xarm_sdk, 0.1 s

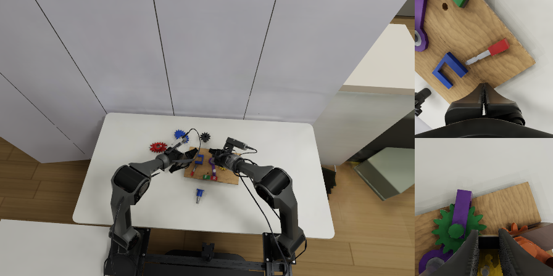R 381 -90 72, 45 -18 -88, -39 -92 -1, 17. L 361 104 33, 30 -17 -94, -58 75 -32, 0. Camera -95 6 1091, 49 0 -87, 3 -100 1
right.set_servo_cartesian([380.9, -89.7, 72.2, -179.5, -28.8, -23.2])
right.set_gripper_position(146)
left.set_servo_cartesian([361.0, 104.4, 33.0, -161.1, 7.3, -140.1])
left.set_gripper_position(0)

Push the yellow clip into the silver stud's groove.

right.set_servo_cartesian([384.6, -88.4, 67.3, -179.4, -29.7, -23.1])
right.set_gripper_position(0)
left.set_servo_cartesian([343.4, 113.8, 10.7, -165.5, 5.7, -141.0])
